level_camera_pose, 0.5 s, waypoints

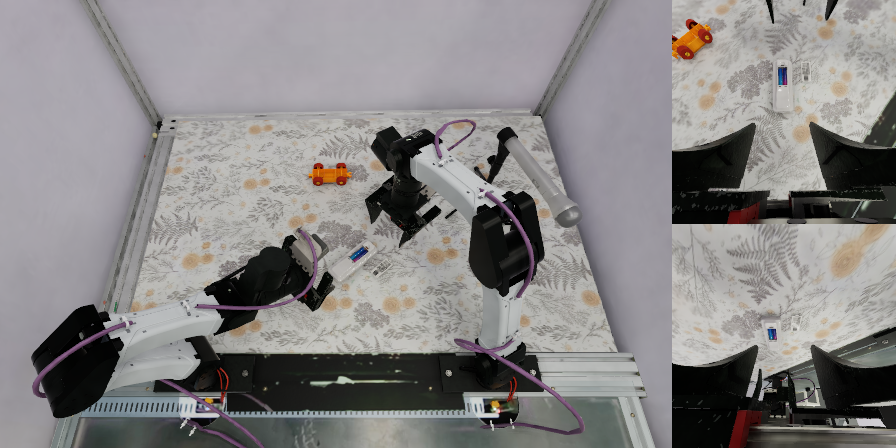R 99 848 478, 0 100 -2, 67 -1 -74, 84. L -62 868 380, 67 48 57, 66 -1 -75, 84. Camera 954, -2 86 50, 100 3 0
R525712369500600498567499426084 L484717345567548557566499425084

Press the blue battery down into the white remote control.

R525712369500600499567499426085 L485714345567545558566499425085
